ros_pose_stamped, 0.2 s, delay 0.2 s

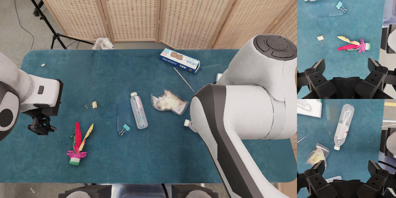R 321 -255 305, -5 0 -100, -100 1 5, 85. L 320 254 313, -2 -1 -100, -100 0 2, 85. Camera 151 -47 873, 37 0 -93, -1 -100 0
right_pose: {position: {x: 0.3211, y: -0.2555, z: 0.3046}, orientation: {x: 0.704, y: -0.710, z: -0.018, w: 0.019}}
right_gripper: {position: 0.0850}
left_pose: {position: {x: 0.3198, y: 0.2541, z: 0.3127}, orientation: {x: 0.707, y: -0.707, z: -0.004, w: 0.011}}
left_gripper: {position: 0.0850}

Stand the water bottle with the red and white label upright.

right_pose: {position: {x: 0.3277, y: -0.2556, z: 0.2657}, orientation: {x: 0.682, y: -0.728, z: 0.021, w: 0.064}}
